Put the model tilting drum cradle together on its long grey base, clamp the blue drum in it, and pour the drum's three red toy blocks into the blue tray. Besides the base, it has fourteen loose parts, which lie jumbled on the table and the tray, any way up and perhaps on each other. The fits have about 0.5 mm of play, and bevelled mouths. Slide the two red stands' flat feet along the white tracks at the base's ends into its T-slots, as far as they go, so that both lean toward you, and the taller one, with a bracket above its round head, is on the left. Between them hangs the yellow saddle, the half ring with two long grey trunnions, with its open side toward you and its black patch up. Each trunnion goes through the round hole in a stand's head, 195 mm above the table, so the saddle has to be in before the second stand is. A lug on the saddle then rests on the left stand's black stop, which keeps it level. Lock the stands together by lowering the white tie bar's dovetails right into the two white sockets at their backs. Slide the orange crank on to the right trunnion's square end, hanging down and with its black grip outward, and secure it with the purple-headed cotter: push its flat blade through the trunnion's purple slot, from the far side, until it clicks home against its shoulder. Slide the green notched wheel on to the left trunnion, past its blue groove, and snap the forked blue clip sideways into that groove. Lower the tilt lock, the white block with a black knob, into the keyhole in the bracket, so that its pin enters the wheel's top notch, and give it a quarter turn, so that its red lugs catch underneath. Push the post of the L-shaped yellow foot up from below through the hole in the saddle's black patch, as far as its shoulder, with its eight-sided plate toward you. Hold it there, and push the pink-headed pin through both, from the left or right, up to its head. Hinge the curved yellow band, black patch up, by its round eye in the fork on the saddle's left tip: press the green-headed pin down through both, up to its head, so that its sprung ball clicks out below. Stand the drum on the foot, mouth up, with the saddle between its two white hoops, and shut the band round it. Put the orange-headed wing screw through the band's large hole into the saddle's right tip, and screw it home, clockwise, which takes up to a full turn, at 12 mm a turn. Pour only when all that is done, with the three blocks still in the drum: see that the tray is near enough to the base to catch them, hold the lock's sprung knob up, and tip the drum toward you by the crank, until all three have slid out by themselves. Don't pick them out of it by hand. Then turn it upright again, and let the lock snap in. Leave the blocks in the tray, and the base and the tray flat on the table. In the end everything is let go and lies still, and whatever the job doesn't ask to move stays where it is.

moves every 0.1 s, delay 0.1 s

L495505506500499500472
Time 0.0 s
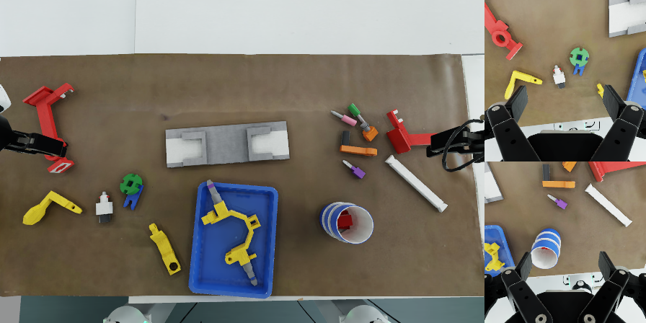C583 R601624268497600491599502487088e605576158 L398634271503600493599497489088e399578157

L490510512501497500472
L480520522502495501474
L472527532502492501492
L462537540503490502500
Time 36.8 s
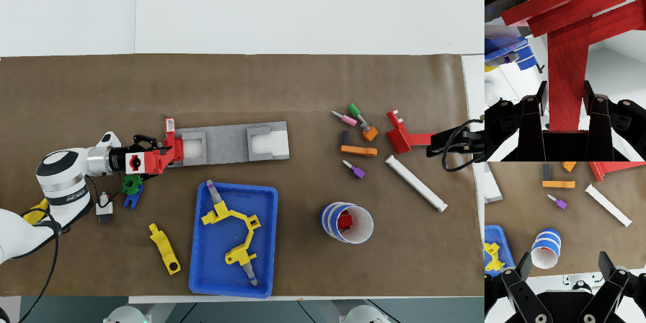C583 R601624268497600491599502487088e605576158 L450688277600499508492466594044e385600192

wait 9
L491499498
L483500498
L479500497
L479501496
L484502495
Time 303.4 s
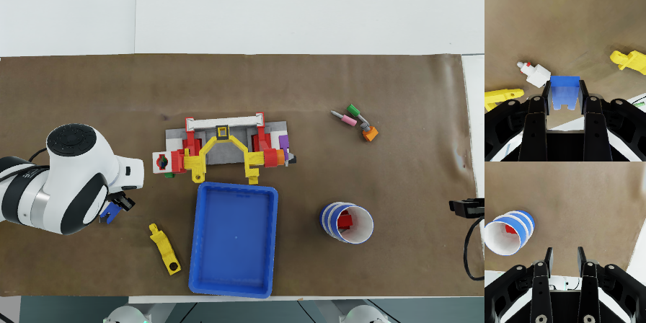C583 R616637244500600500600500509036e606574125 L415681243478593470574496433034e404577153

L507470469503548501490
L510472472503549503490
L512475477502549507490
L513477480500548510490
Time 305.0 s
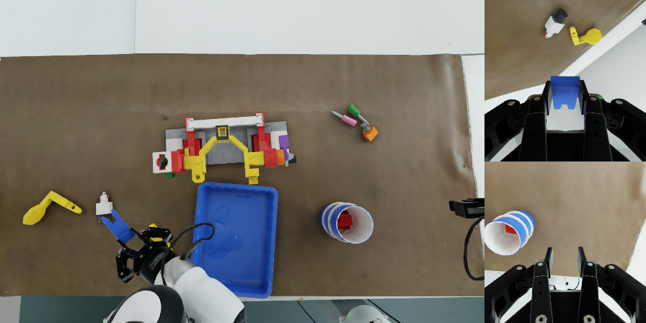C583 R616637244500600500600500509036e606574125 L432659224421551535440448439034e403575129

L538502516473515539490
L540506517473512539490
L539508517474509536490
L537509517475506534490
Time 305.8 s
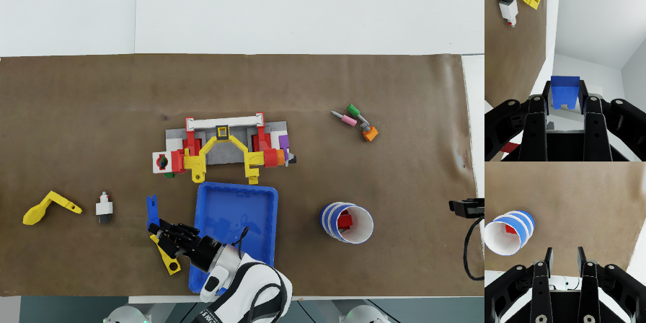C583 R616637244500600500600500509036e606574125 L448661232411509544484402487034e428583156

L517503518489498513490
L513502518491498510490
L510502516494497507490
L507501513495497505490
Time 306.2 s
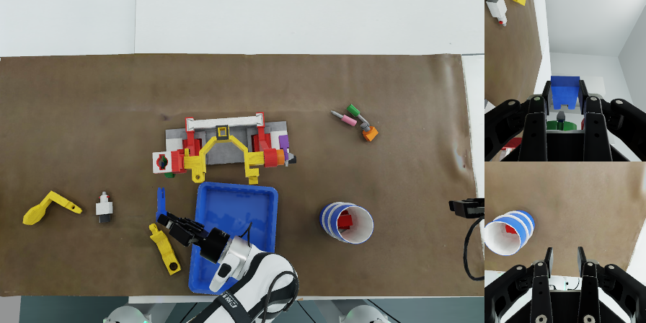C583 R616637244500600500600500509036e606574125 L451662236411502546495400496034e433587161

L505501512496497504490
L505500511496497504490
L504501509497497504490
L504501506497497503490
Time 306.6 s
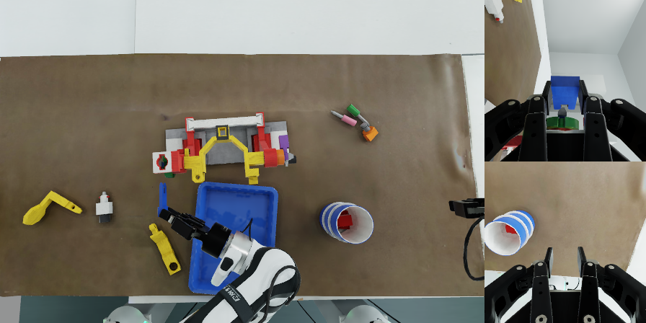C583 R616637244500600500600500509036e606574125 L452662239411501546497400498034e434588163

L504502505497497503490
L504501504497497503490
L504501504497497503490
L503501504497497503490
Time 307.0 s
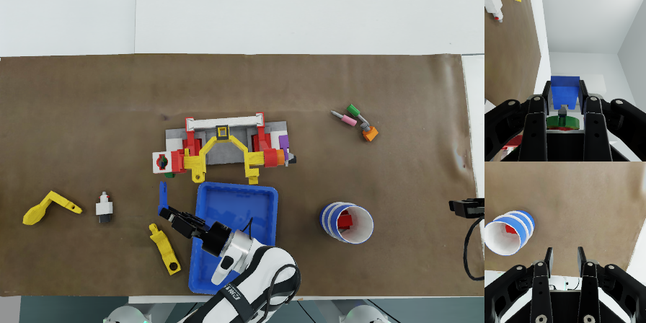C583 R616637244500600500600500509036e606574125 L452662239411501546498400498034e434588163

L503502503498497502490
L502503503
L501502502
hold
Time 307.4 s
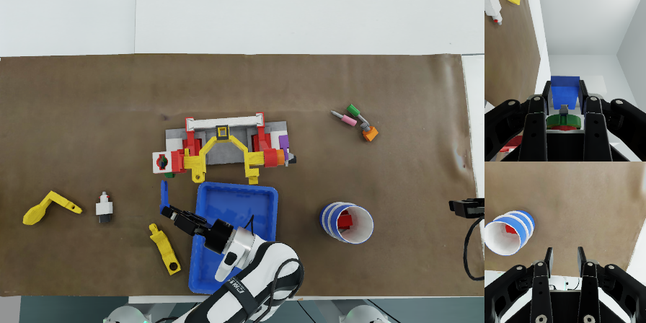C583 R616637244500600500600500509036e606574125 L453662240410500544500400500034e436590165

hold
L499498499
L499498498
L499498498
L499498498
L499498498
L498498499
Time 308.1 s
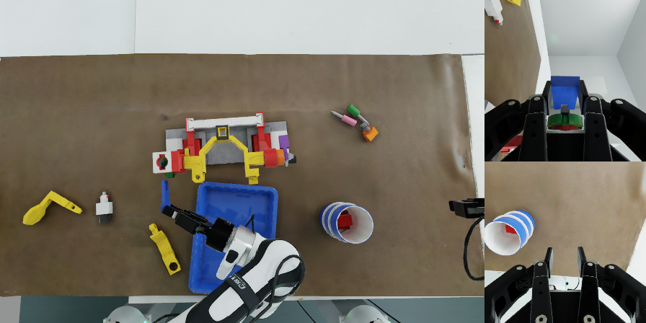C583 R616637244500600500600500509036e606574125 L453663240410500543500400500034e436591166

L498498499
L498498499
L498499499
L498499499
hold
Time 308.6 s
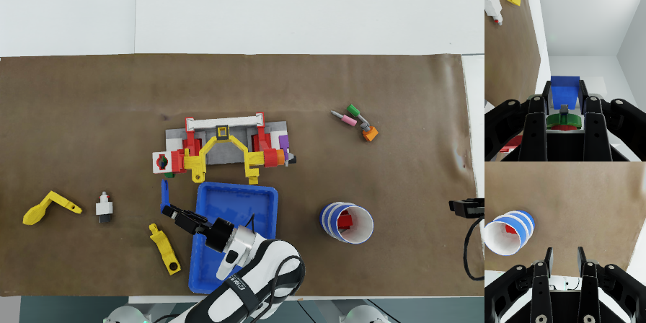C583 R616637244500600500600500509036e606574125 L453662240410500543500400500034e436590166

hold
hold
hold
hold
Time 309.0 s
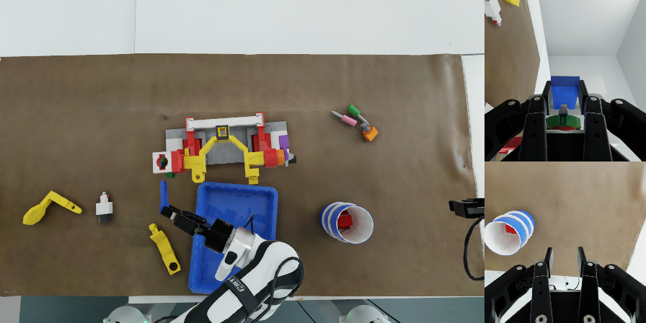C583 R616637244500600500600500509036e606574125 L453662240410499543501400500034e436590165

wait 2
L501502503
L500502505
L500502504
L500501504
L501501503
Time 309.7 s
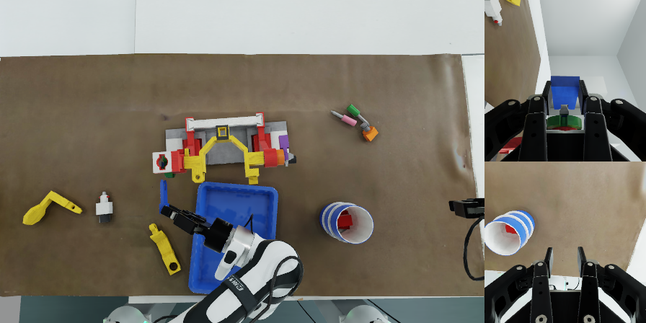C583 R616637244500600500600500509036e606574125 L452662240410500543500400500034e435590166

L501500503
L502500502
L502500502
L502500502
L501500502
hold
L501501502
L501501503
L501501504
L500501505
L501501506
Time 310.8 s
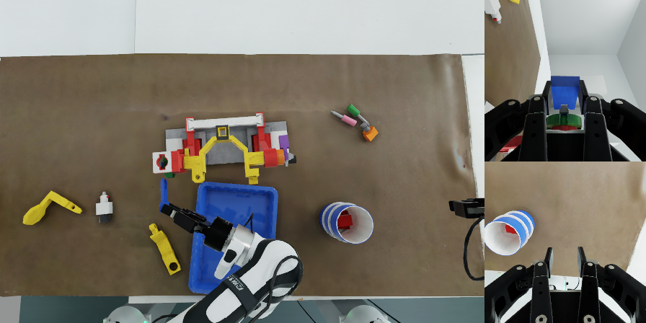C583 R616637244500600500600500509036e606574125 L453662241410500544500400500034e435590166

L501501506
L501501506
L501502506
L501502507
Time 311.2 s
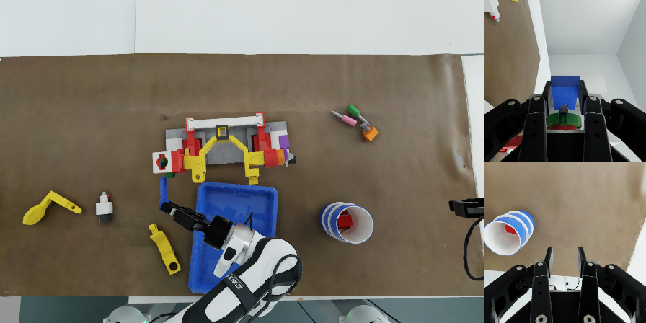C583 R616637244500600500600500509036e606574125 L452662243410500544500400500034e435590166

L501503507
L501503508
L501503509
L501503510
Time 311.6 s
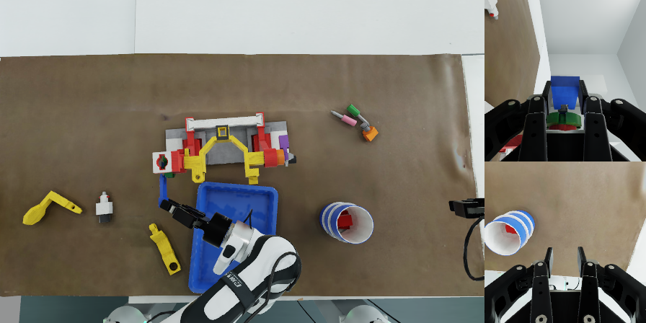C583 R616637244500600500600500509036e606574125 L452662244410500544500400500034e435590166

L502504511
L502505511
L502505511
L502506512
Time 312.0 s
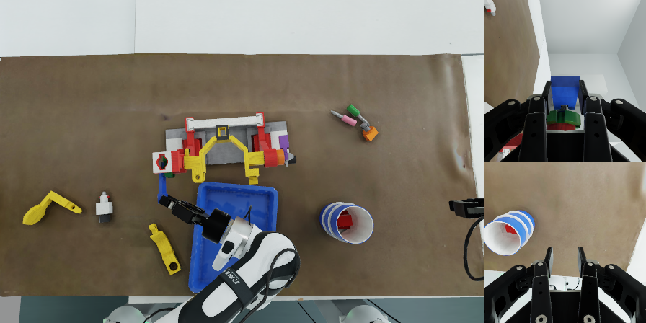C583 R616637244500600500600500509036e606574125 L452661247410500544500400500034e435590167

L503506511
L503506511
L503506513
L503506515
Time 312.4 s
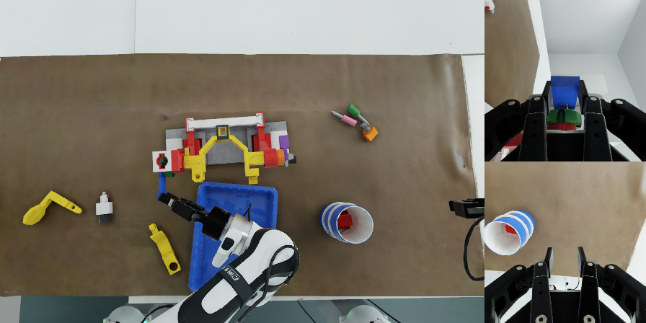C583 R616637244500600500600500509036e606574125 L452661248410500544500400500034e435590167

L502506518
L502506521
L502506523
L500500500500500500490
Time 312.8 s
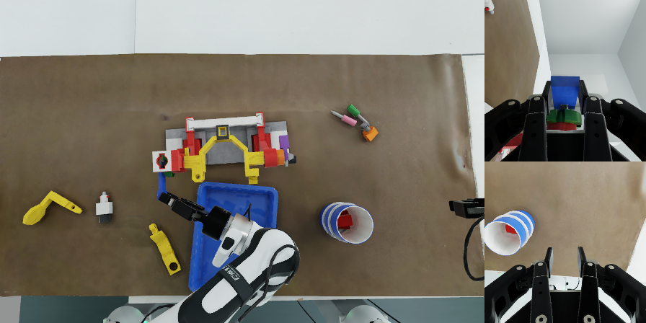C583 R616637244500600500600500509036e606574125 L452661248410500544500400501034e435591167

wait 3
L500503501
L499505503
L499508504501499500490
L498506504
L498505504
L499503505
L500501505
L502501506
L504501506
L506503506
L507504507
L507507507
L506509507
L504510508
L502511508
L500510508
L498509508
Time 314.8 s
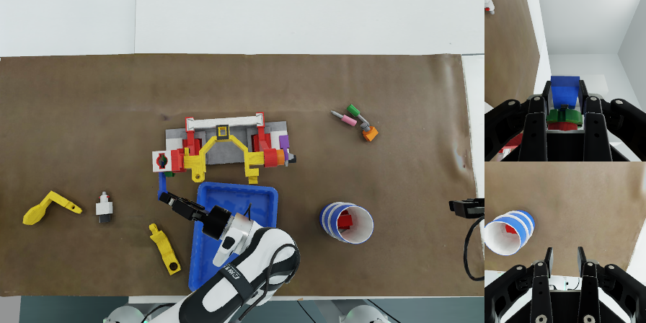C583 R616637244500600500600500509036e606574125 L452661248410500544500400501034e435591168

L497506508
L496503507
L499501505
L501499506
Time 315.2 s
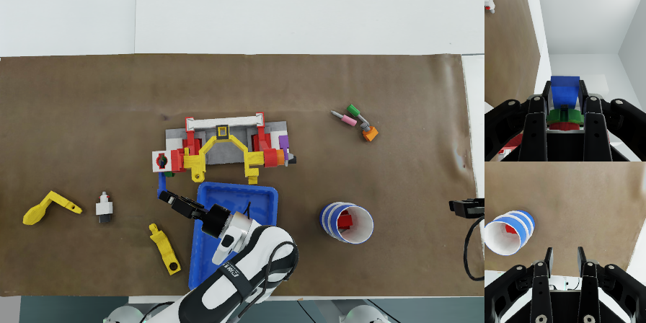C583 R616637244500600500600500509036e606574125 L451662249410500544500400501034e435591168

L502501506
L503502507
L503502507
L503502507
L503502506
L503502506
L503502506
L503502506
L503502506
L503502506
L501501507
L500501508
L499501511
L499501514
L499501516
L499501519
L499501522
L499501523
L498500525
L498500526
L498500526
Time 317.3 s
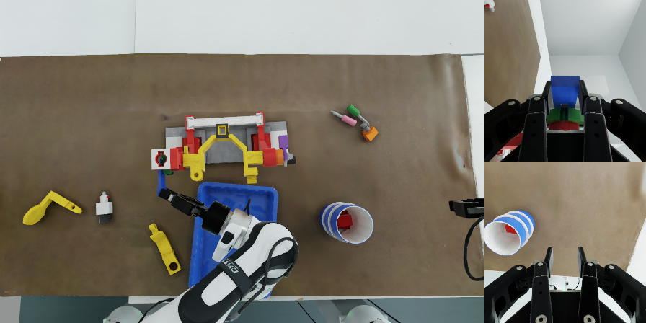C583 R616637244500600500600500509036e606574125 L451662251410501543500400501034e436592169

L498500527502501500490
L498500528
L498499528
L498499528502501499490
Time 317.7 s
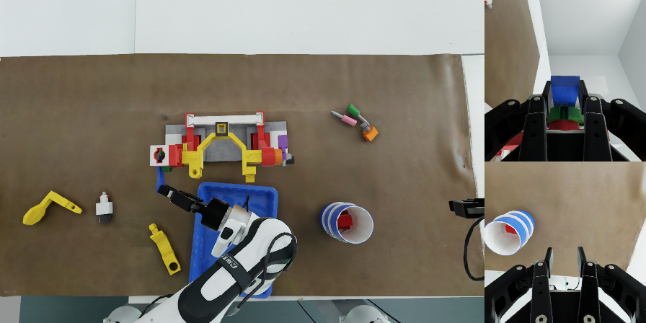C583 R616637244500600500600500509036e606574125 L450662253410500543500400501034e436592170

L498499528
L499498528
L499498528502501499490
L499498529
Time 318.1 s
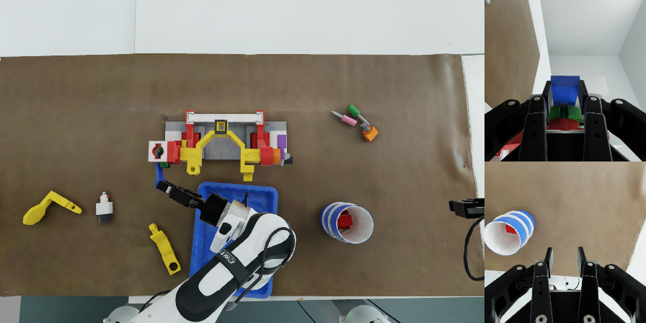C583 R616637244500600500600500509036e606574125 L450662256409501542499400500034e436592170

L499498527
L500498525
L501498522
L501498520
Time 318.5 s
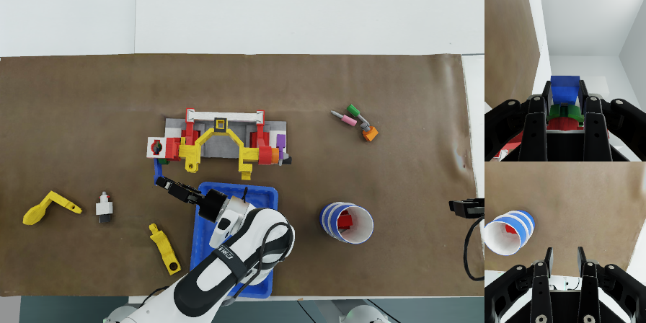C583 R616637244500600500600500509036e606574125 L449662258409501542499400500034e435593171

L501498519
L501498519
L501498519
L501498519
L501498519
L501498515501501500514
L501499512501501500514
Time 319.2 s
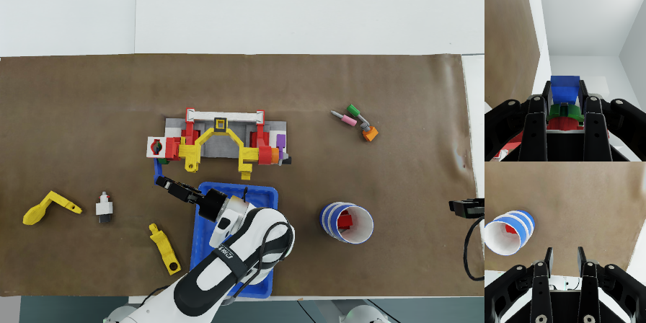C583 R616637244500600500600500509036e606574125 L449662258409501542499400500034e435593171

L500499509501500500514
L500501504500500500508
L500503496
L501504492
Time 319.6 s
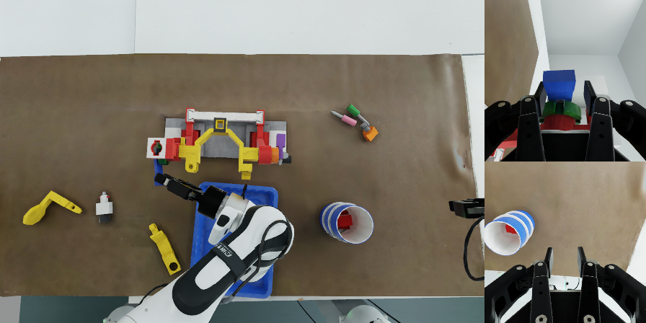C583 R616637244500600500600500509036e606574125 L449661260410501543499400499048e435593171

L501504492
L501504492
L501504492
L501504492
L500504492
L499503493
L499502495
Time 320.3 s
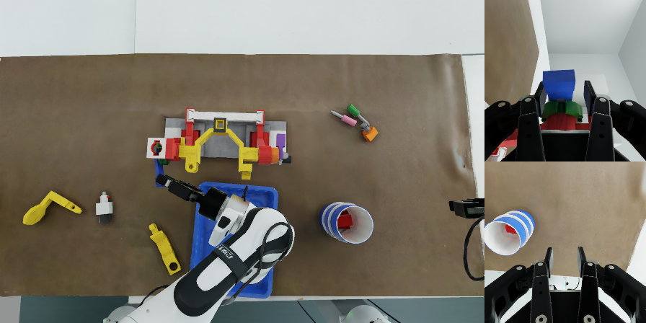C583 R616637244500600500600500509036e606574125 L449662259410501544499400500048e435593171

L498500496
L498499497
L498499498
L499498499
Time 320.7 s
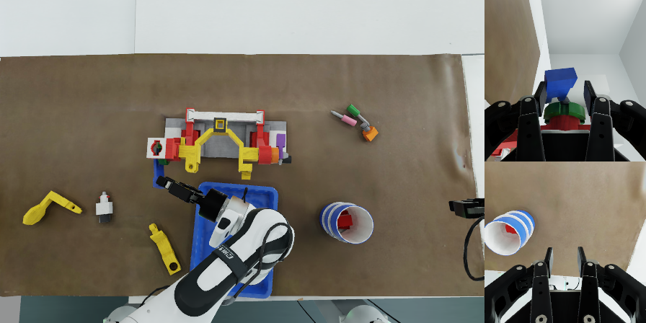C583 R616637244500600500600500509036e606574125 L449662258410501543499400501048e435593171

L499498499
hold
hold
hold
